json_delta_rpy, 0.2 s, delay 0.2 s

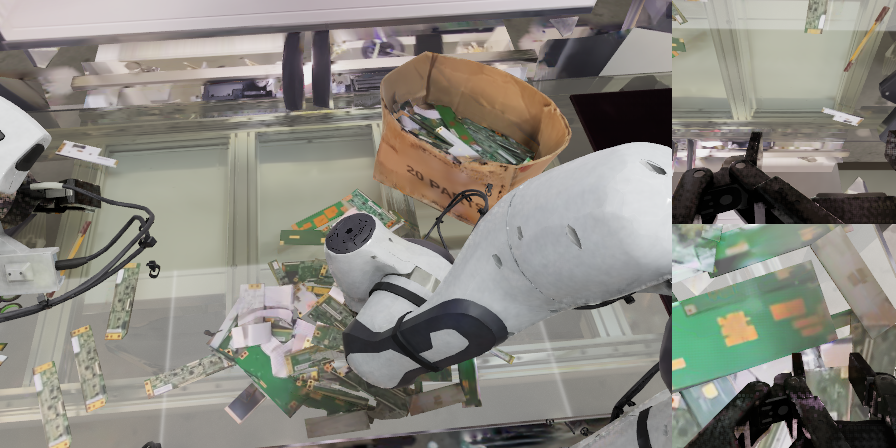R 229 -96 60, -17 -27 -95, -91 40 5, 38. L 350 362 388, 47 1 -88, -2 100 0, 88. Camera -68 42 950, 54 -5 -84, -9 -100 0

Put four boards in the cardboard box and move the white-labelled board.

{"right": {"position": {"x": 21.7, "y": -8.4, "z": 31.4}, "rotation": {"roll": 1.0, "pitch": 1.0, "yaw": -0.9}, "grip": 0.00}}
